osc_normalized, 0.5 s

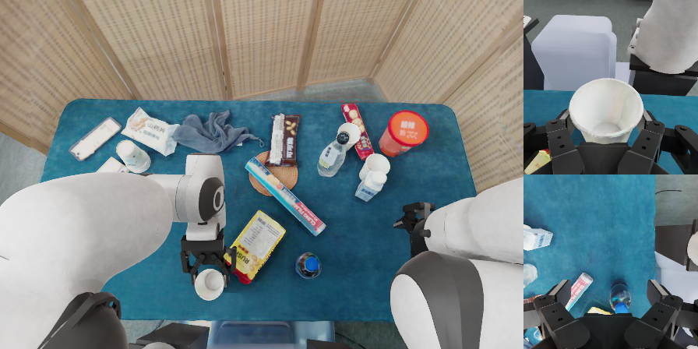R 328 -244 305, 0 1 -100, -100 1 0, 85. L 233 138 78, -81 -9 -58, -12 99 1, 65. Camera 244 13 849, 36 3 -93, 11 -99 1

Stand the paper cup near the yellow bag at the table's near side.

[0.000, 0.000, 0.000, 0.000, 0.000, 0.000, -1.00, 0.002, 0.000, -0.074, 0.000, 0.000, 0.000, -0.53]
